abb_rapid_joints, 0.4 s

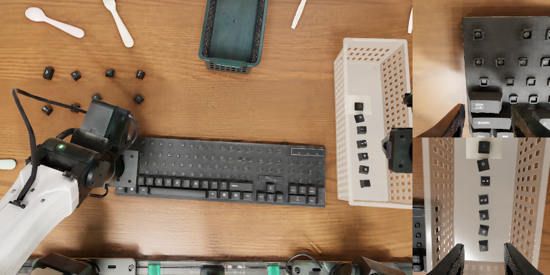R joints -18 71 52 -55 -6 -18, 244 -315 142, 28 1 -96, 1 -100 0, 32. L joints -19 79 38 -42 -1 -14, 211 187 48, 12 -1 -99, -7 -100 0, 39. Camera 133 3 719, 21 2 -98, 1 -100 -2
T_ROB_R: MoveAbsJ [-17.8,70.8,52.2,-55.2,-5.7,-18.2], vmax, fine, tool0;
T_ROB_R: g_MoveTo 31.6;
T_ROB_L: MoveAbsJ [-19.2,78.7,38.0,-41.7,-1.2,-14.0], vmax, fine, tool0;
T_ROB_L: g_MoveTo 38.9;

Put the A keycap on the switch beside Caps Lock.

T_ROB_R: g_MoveTo 31.8;
T_ROB_L: MoveAbsJ [-8.0,90.0,55.5,-47.5,0.1,12.3], vmax, fine, tool0;
T_ROB_L: g_MoveTo 37.6;
